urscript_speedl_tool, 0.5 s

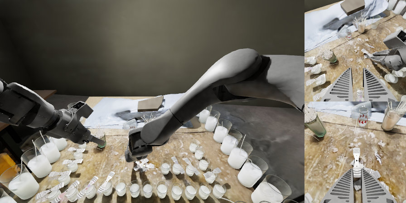R -94 615 440, -17 88 45, 95 3 31, 22. L -240 442 397, 24 87 44, 87 0 -49, 32. Base. Camera 678, 1 50 87, 100 -1 0

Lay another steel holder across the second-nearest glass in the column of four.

speedl(in_tool([0.029, -0.002, -0.052, 0.00, 0.00, 0.00]), a=5) # right
rq_move(211) # right
speedl(in_tool([0.000, 0.000, 0.000, 0.00, 0.00, 0.00]), a=5) # left
rq_move(185) # left
set_base([0.000, 0.000, 0.000])
